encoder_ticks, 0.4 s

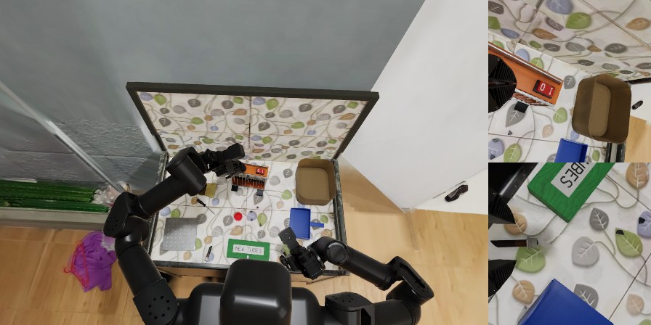R joints -26 -62 46 -143 -131 58 -80, 228 -147 67, 23 16 -96, 57 -82 0, 41. L joints -75 41 -57 -109 35 69 -46, 528 58 240, 26 -56 -79, -96 -27 -12, 0. Camera 51 26 1262, 44 2 -90, 5 -100 0
1757,1345,2571,416,556,2709,1138,41,1198,2516,1402,807,2450,2838,1525,0

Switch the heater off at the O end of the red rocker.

1782,1349,2580,432,614,2715,1174,40,1057,2409,1231,990,2360,2714,1332,0
